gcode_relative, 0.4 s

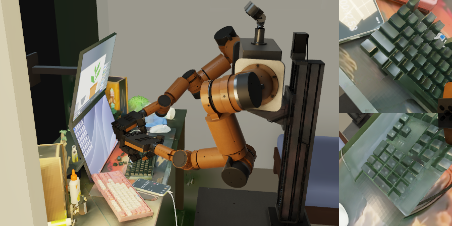R 529 -1 23, -33 14 -93, -94 -4 33, 22, tips -95 -82 141, -88 -103 142, -61 -115 140, -37 -90 42, -19 -109 34. L 461 148 34, 11 -16 -98, 99 5 10, 16, tips -96 82 140, -83 95 137, -58 109 132, -37 91 43, -18 109 35. Camera 83 1768 873, 13 -93 -34, -99 -14 0

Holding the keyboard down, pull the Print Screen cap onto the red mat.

T1 G91 G1 X-2.8 Y-2.3 Z-2.4 A-0.5 B-0.2 C0.0 S0.0
T1 M100 (thumb) -2.4 -2.2 -2.5
T1 M100 (index) -0.9 0.7 -4.9
T1 M100 (middle) 4.7 15.9 -24.5
T2 G91 G1 X0.0 Y0.0 Z0.0 A0.0 B0.0 C0.0 S15.3
